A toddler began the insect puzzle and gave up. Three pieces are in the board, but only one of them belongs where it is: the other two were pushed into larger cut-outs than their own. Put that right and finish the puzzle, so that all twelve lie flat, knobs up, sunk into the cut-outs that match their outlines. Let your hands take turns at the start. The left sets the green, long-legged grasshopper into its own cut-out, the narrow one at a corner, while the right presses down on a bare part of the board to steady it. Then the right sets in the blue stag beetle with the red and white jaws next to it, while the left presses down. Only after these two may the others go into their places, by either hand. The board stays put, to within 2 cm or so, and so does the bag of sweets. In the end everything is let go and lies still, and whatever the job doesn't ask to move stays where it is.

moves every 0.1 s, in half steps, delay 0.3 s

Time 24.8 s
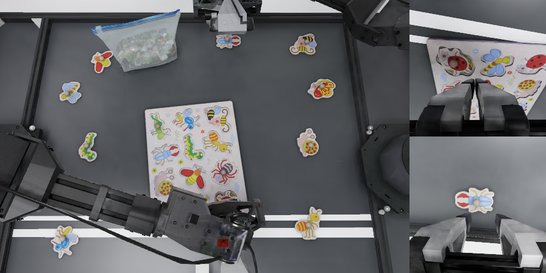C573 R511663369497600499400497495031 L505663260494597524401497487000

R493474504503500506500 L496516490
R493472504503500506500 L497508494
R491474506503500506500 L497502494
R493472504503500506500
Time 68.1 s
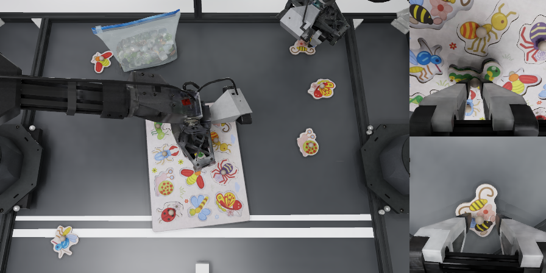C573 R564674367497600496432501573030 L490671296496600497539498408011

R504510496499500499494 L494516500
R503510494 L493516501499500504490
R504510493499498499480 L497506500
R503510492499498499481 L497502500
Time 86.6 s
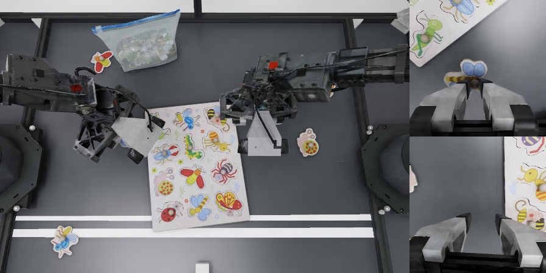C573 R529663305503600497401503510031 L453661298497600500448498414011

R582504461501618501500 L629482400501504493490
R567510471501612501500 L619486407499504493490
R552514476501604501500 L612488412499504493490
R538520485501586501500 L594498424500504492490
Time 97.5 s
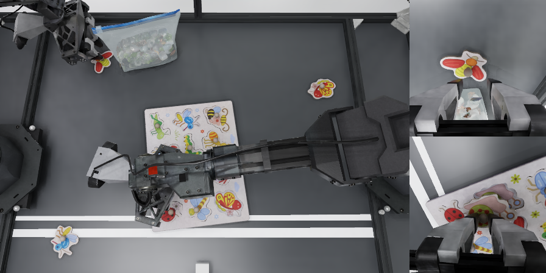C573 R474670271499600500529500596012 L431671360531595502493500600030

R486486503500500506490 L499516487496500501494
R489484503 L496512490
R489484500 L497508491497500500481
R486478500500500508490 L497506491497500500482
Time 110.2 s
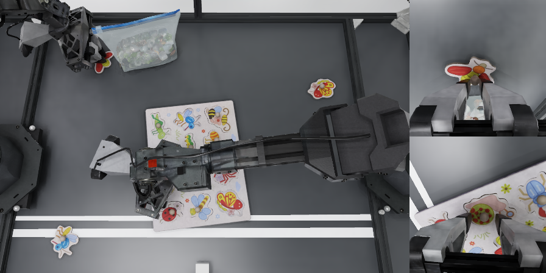C573 R474673274500600500531500595031 L432675358531595501494501600011

R603458576499538501500 L472456446503498497490
R621470591499542499500 L467452409499498499490
R628476595499540499500 L503452381493500499490
R628478593499538501500 L542458366486502500490
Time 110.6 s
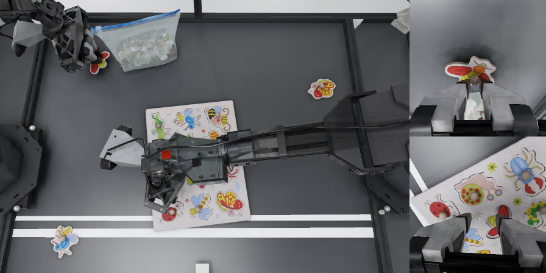C573 R482667278500600500539500592031 L430671354531595501495500600011

R628480590499538501500 L584464366484506501490
R630488588499540501500 L604466375484508501490
R630492586499540501500 L615470386490526501490
R630494586499540501500 L625470396496544501490
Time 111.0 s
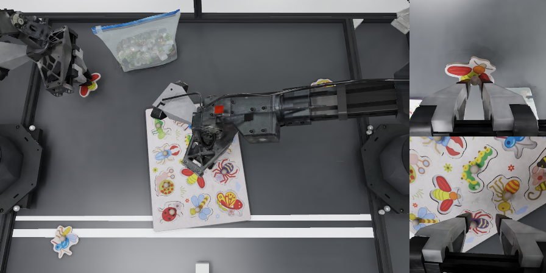C573 R504664294501600499561500579031 L431664333530595495493508599011

R631500584497542500500 L632474403499560501490
R631504584497544500500 L641476406501566499490
R631508581496548499500 L643478409504580496490
R632512580496552499500 L645480407507590493490
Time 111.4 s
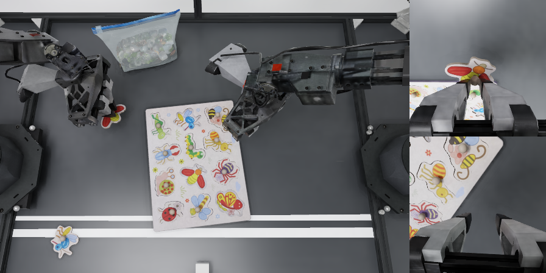C573 R526662310501600498578500562031 L449661312524596483511515598011

R625518570497556497500 L642484413507606487490
R617522564497558497500 L639488416507618482490
R597532547496556496500 L618490431504618479490
R583540536496558496500 L595492443503612477490
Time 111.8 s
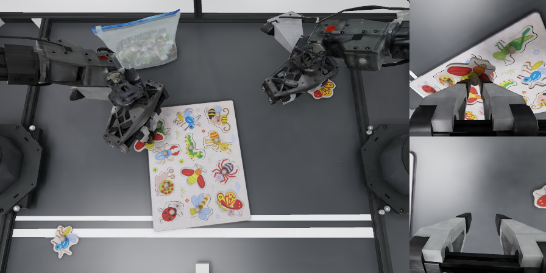C573 R549663326501600496593501536031 L472660295512596474558514580011

R558548516497536497500 L568494461502596479490
R541556499496514499500 L551496472500584480490
R527550490 L533508476500552486490
R521542490 L520520477500522489490
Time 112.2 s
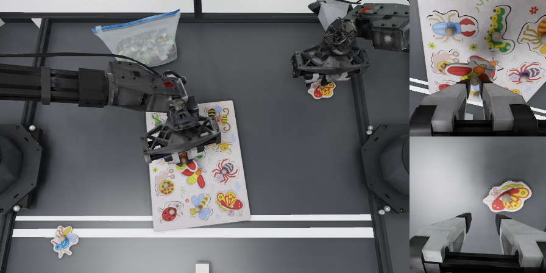C573 R566667336500600495600500501031 L488662283500595470598506520011

R516528490 L516518479500506492490
R513520490 L511512483501502493490
R510516490 L511498489501502493490
R509514489 L513490493501502493490
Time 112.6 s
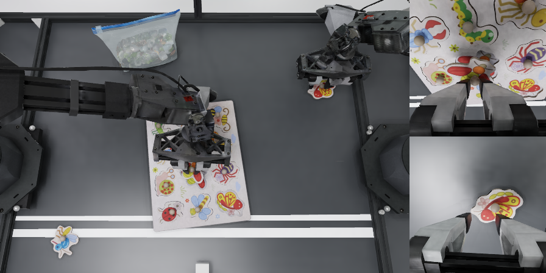C573 R569673336499600495600501497031 L491668280496595469600502491011

R510514490 L513484496500502494490
R510514490 L510484496
R510514490 L513482496500502494490
R510514490 L514482494501502493490
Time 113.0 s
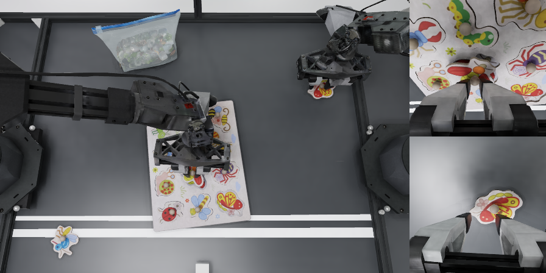C573 R569673336499600495600501497031 L491670279496595469600501491011

R509514489 L514480497500500492490
R507510493 L516480496500500492490
R504506496 L513482496500502494490
R504506496 L513480496500502494490
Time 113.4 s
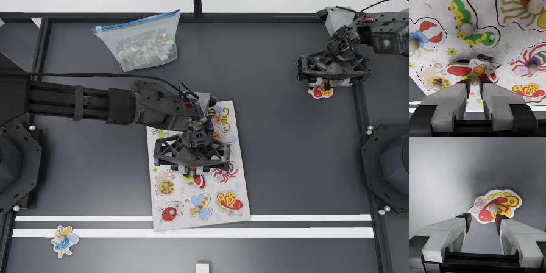C573 R570674336500600495600500497031 L490671279495595469600502491011

R504506496 L514480497501502493490
R503504497 L516480496501502493490
R503504497 L516480496501500493490
R503504497 L517480497500500492490
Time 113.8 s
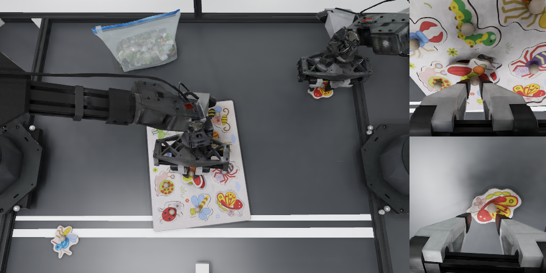C573 R570674335500600494600500497031 L490671278495595469600502491011

R504504496 L517480497500500492490
R503504497 L516480496501502493490
R503504497 L514480497501502493490
R501504496 L514480497501502493490
R503504497 L514478497501502493490
R503504497 L516478496501502493490
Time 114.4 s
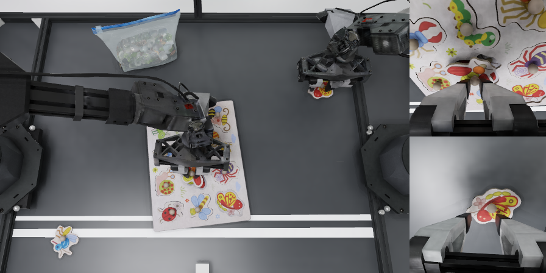C573 R570674335500600494600500497031 L490671279496595469600502491011

R503504497 L514478494500502494490
R503504497 L514478494499500493490
R503504497 L517478497500500492490
R501502499 L518480496500500492490
R503504497 L514480497501502493490
R503504497 L516480499501502493490
R503504497 L516480499501502493490
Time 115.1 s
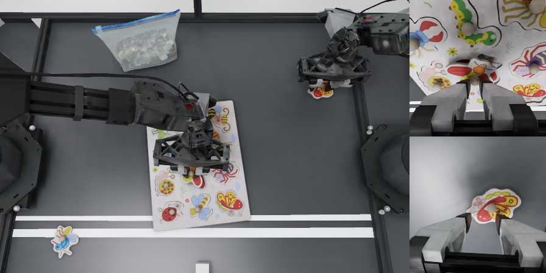C573 R570674335500600494600500497031 L490671278495595469600502491011

R501492499 L527470502500500492490
R501480499 L538458507501498490490
R489462506503500503500 L541456510501498490490
R473446518507500504500 L538458507500498492490
R479470518508500506500 L525478500501498493490
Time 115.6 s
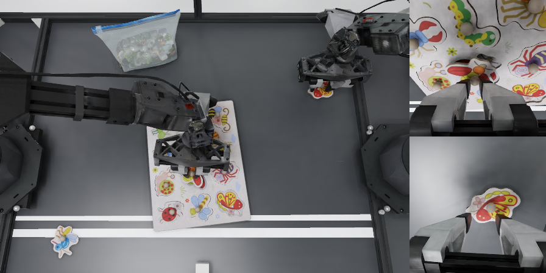C573 R571674335501600493600499497031 L491670278495595469600502490011

R490500513507500507500 L514492494500498494490
R497514508506500506500 L511496494501498493490
R504516501 L509496494
R507512499 L511490494
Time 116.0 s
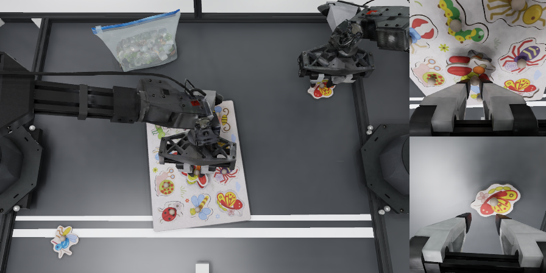C573 R569670336499600495600500497031 L493669279496595469600501490011

R506508497 L513484493
R501506499 L513482496
R503506497 L513482493
R503506497 L513482493
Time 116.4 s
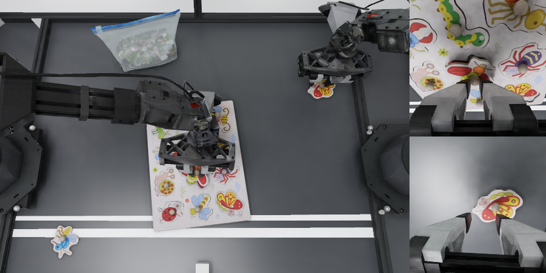C573 R569671337497600497600503497031 L493670279497595470600501491011

R501504499 L513482493
L513482496
R501504499 L513482493
L513482496
R503502497 L514482494
L511482494
L511482497
L513482499
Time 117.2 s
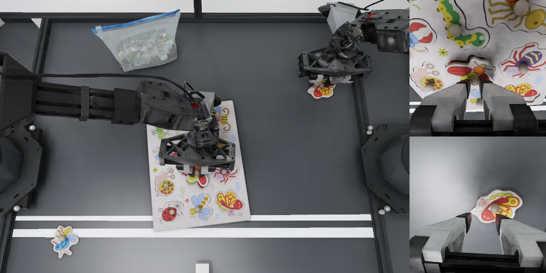C573 R569671337498600497600502497031 L493671279496595469600501491011

L510482499
R507508501 L510486496
R513512504 L507490493500498494490
R516518504 L506494494
R516520504 L503496494
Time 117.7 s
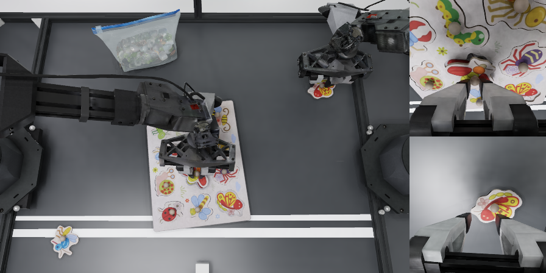C573 R569672337498600497600502497031 L493671278497595469600501491011

R511518503500500500494 L503498494501498499490
R511518503500500500494 L500506497499498501490
R510516499499500499491 L494512497499500504490
R509514497499500499494 L487518499500500506490
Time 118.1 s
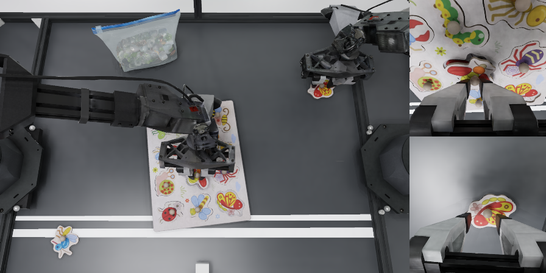C573 R572674338498600497600502497030 L494671278498595469600500492011

R504510496499500499493 L490510499
R503510497 L493506499
R501510496499498499480 L493504499
R501510496499500499482 L493504499
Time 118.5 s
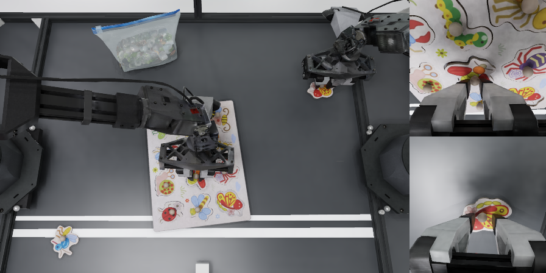C573 R573676338498600497600502497021 L493673277496595469600502492011

R506510494499500499489 L494504500
R503510494499500499489 L494504500
R504510493497500497489 L494504500
R503510494 L494504497
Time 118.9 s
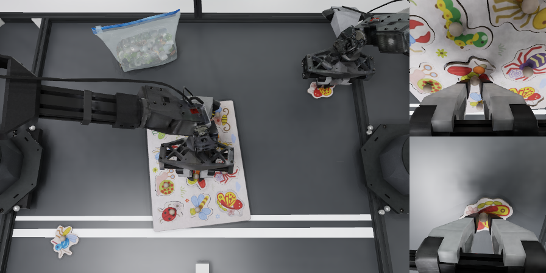C573 R573676338497600497600503497011 L493673277496595469600501493011

R504512493 L494504497
R504510493 L494504500
R504510496 L494504497
R504510496 L494504500
R504508493 L493506499
R503510494 L494504500
R504510496 L494504500
R504510496 L496504499
R504510493 L494504500
R503510494 L494504500
R503510494 L496504499
R504510496 L494504500
R504508496 L493506499
R503510494 L494504500
R504510493 L496504499
R503510494 L494504497
R504510493 L494504500
R503510494 L494504500
R504510496 L510478504500500494490
R504510493 L528450509501498487490
R504510493 L524450513501500487490
R504510493 L523452517501498487490
R504510493 L511474509501500493490
R503510494 L501494501500502497490
R504510496 L503496500
R504510496 L501500499
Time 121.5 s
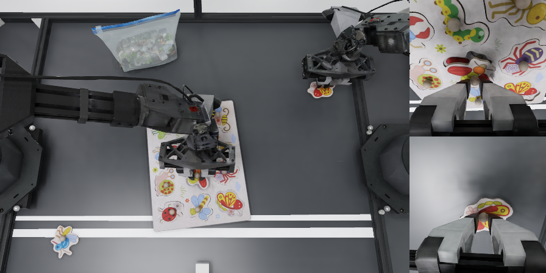C573 R573676338497600497600503497011 L494671277498595469600500492011

R506508494 L501502501500500500490
R503508494 L501506501
R504510493 L497510503500500503490
R503510494 L490514501500500506490
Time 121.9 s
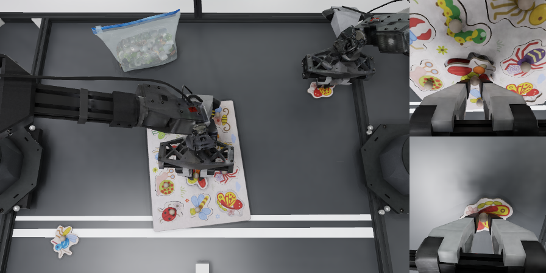C573 R573676338497600497600503497011 L493671277497595469600500492011

R504510493 L493508501
R504510493 L497504503
R504510493 L496504501
R504510493 L496504501
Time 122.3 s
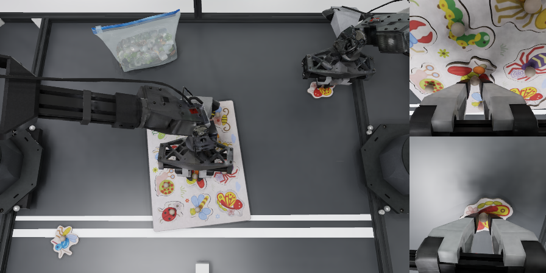C573 R573676338497600497600503497011 L492673277496595469600502492011

R504510493 L496504501
R506510494 L496504504
R506510494 L496504501
R504510496 L496504501
R504510493 L496504501
R504510493 L497504503
R506508494 L497504500
R504510496 L497504503
R504510493 L496504501
R504510493 L513478504501500493490
R504510493 L530452510502498484490
R504510493 L528452514501498487490
R504510493 L531450517501496487490
R504510493 L518470510500498492490
R504510496 L507488501500498494490
R504510496 L507492499
R503508494 L507492499
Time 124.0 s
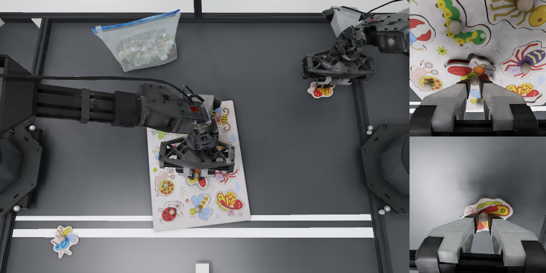C573 R573676338497600497600503497011 L493671278497595469600501492011

R504508496 L508494500500500497490
R503510494 L506498500
R504510496 L500504500500500500490
R504510496 L496506499500500503490
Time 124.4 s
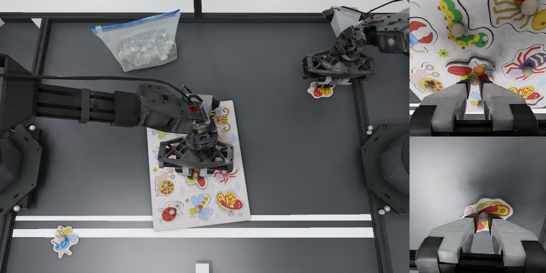C573 R573676338497600497600503497011 L493672278497595469600501492011

R504508496 L494506500
R503508494 L497504500
R503510494 L497506500
R503510494 L499504499
R503510494 L499504499
R504510496 L497504500
R506508494 L499504499
R504510493 L497506500
R504510493 L499504499
R503510494 L497504500
R504510493 L497506500
R504510496 L497506500
R504510496 L500504500
R504510496
R503508494 L514476500500500494490
R503508494 L527450502500500489490
R504510493 L530434504501500487490
R503510494 L528422506501500487490
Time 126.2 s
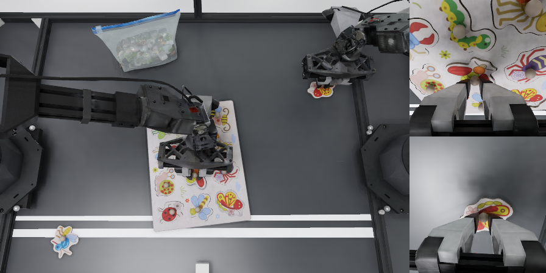C573 R573676338497600497600503497011 L492673278495595469600503492011

R504510493 L523442509499500490490
R504510496 L518470510497502491490
R504510496 L514492506499500493490
R503510494 L510504504500498494490
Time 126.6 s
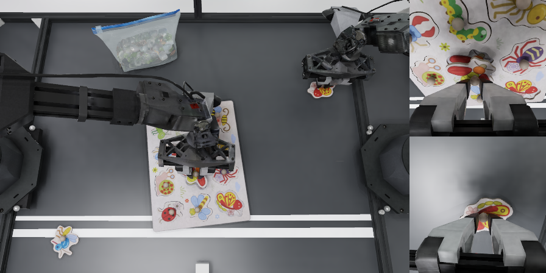C573 R573676338497600497600503497011 L493668278495595469600502491011

R504508493 L507504504
R504510493 L507498504
R504510496 L508492503
R504510496 L510490504
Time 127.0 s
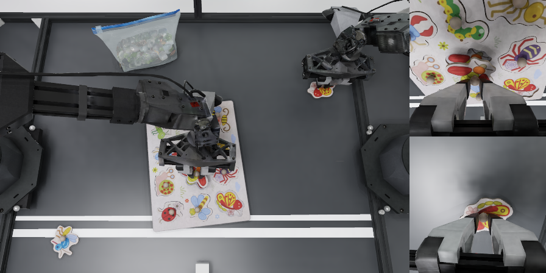C573 R573676338497600497600503497011 L493669278496595468600502491011

R503508494 L508490503
R504510493 L510490501
R504508493 L508490503
R504510496 L508490503
R504510496 L508490503
R504510493 L508490503
R503508494 L510488504
R504510493 L508490503
R504510493 L507490504
R503510494 L508490503
R506510494 L507490504
R504510496 L507490504
R504510496 L507490504
R504510493 L510488504
R504510493 L504496501
R504508493 L506502500
R504510496 L501508499
R504510496 L501510499
R503510494 L499512499500500500490
R504510493 L496516499500498503490
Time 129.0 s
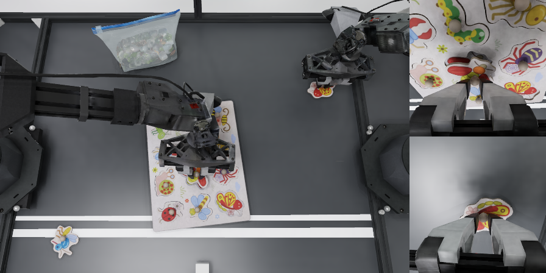C573 R573676338497600497600503497011 L493670278497595468600501492011

R504508493 L493516499499500504490
R504510496 L492514497
R504510493 L493506499
R504510493 L494506497
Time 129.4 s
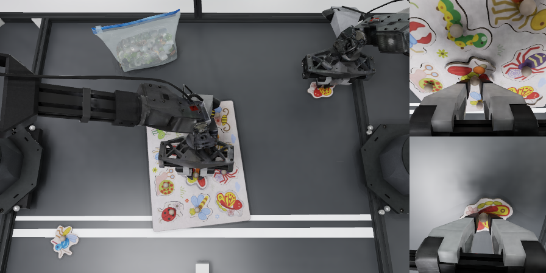C573 R573676338497600497600503497011 L493673278496595468600502492011

R503510494 L496506499
R504510493 L496506499
R504510493 L493506499
R504510496 L494506497
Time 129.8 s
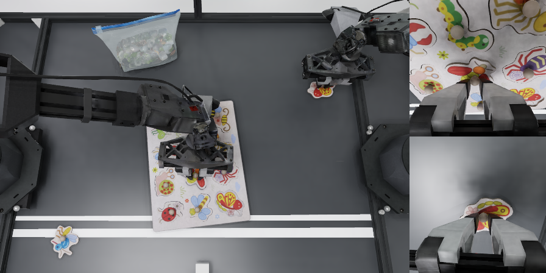C573 R573676338497600497600503497011 L492673278496595468600502492011

R506510494 L496506499
R504510496 L496506499
R503510494 L494506500
R504508493 L496506499
R503510494 L494506500
R504510496 L494504500
R504510493 L496504499
R506508494 L494504500
R503510494 L494504500
R503510494 L511482500501500496490
R504510493 L525460503501500490490
R503508494 L524458502501500490490
R504510493 L521460502501498490490
R504510496 L508478500500498494490
R504510493 L500496497501498499490
R504508496 L499500499
R503510494 L500498497
